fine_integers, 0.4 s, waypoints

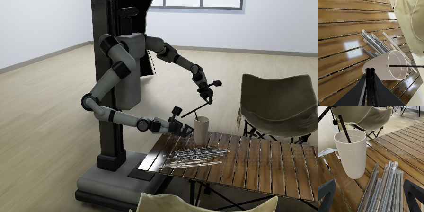R 411 -96 159, 53 81 -25, 84 -54 1, 89. L 462 204 206, 49 -64 -59, -30 -76 58, 9. Base. Camera 870 -1672 875, -34 88 -34, 93 36 0
41070,-9632,15946,-18458,-10109,-14398,8923,46160,20388,20607,23121,-1474,7745,893,0,0,0

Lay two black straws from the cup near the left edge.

41090,-9658,15949,-18468,-10115,-14402,8922,40470,23148,7420,25107,396,2966,747,-24,-7,-1
